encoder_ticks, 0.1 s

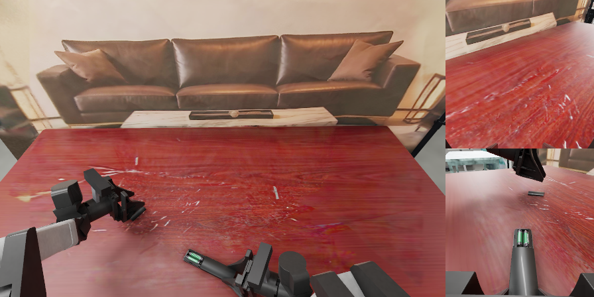R joints 14 114 26 66 -50 -18, 321 -21 9, 40 88 -25, 91 -41 0, 33. L joints 20 123 72 22 57 25, 518 270 63, 73 -63 -27, -65 -76 0, 54. Camera 81 -7 703, 73 1 -69, 1 -100 0
2202,3348,2346,2797,1479,1847,33,2272,3452,2863,2304,2699,2335,54

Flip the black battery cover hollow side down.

2204,3354,2341,2764,1488,1844,20,2243,3418,2978,1988,2573,2480,54
